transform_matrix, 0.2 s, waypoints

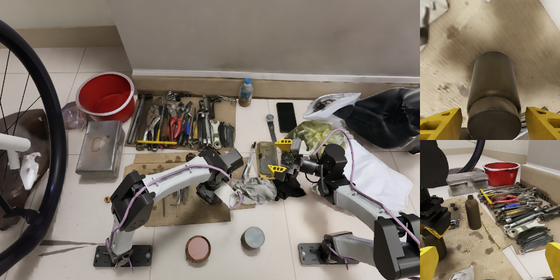R 289 -172 211, 38 92 -10, 93 -38 0, 87. L 209 43 92, 1 2 -100, -78 62 0, 53. Camera -104 44 994, 51 1 -86, -1 -100 -1
right matrix: 0.036 0.925 0.377 0.289 0.097 -0.379 0.920 -0.172 0.995 0.003 -0.103 0.211; gripper: 0.087
left matrix: -0.622 -0.783 0.014 0.209 -0.782 0.623 0.016 0.043 -0.021 -0.001 -1.000 0.092; gripper: 0.053

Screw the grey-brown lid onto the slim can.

right matrix: 0.038 0.926 0.376 0.289 0.097 -0.378 0.921 -0.172 0.995 0.002 -0.104 0.211; gripper: 0.088
left matrix: -0.150 -0.989 -0.001 0.208 -0.989 0.150 0.012 0.041 -0.011 0.003 -1.000 0.097; gripper: 0.054
